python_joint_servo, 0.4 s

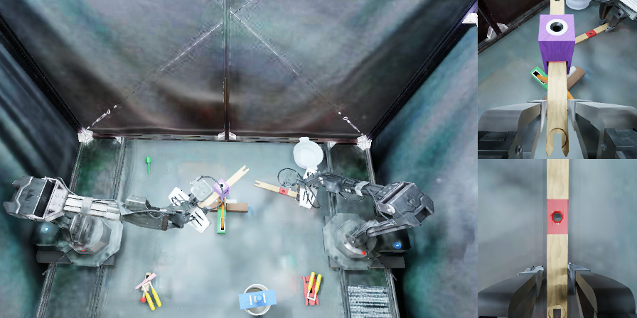R joints -52 -7 58 17 27 -50, 181 -291 13, 7 25 -97, 96 -28 0, 22. L joints -5 -6 19 39 55 -67, 69 61 216, 47 -46 -76, -71 -70 -2, 21. Camera -253 -18 1228, 43 -3 -90, 1 -100 3
right.servo_j([-0.907, -0.128, 1.020, 0.299, 0.463, -0.865])
right.gripper.move(0.022)
left.servo_j([-0.089, -0.100, 0.332, 0.689, 0.952, -1.177])
left.gripper.move(0.021)

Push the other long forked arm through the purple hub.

right.servo_j([-0.905, -0.180, 1.003, 0.264, 0.531, -0.821])
right.gripper.move(0.000)
left.gripper.move(0.000)
